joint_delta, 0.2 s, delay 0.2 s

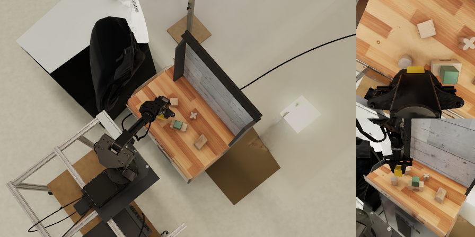R joints 17 -1 41 0 49 -16, 233 72 86, 2 1 -100, 53 -85 0, 28. Camera 78 -206 1432, 14 17 -98, 77 -64 0

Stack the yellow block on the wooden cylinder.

R548525516499459560489
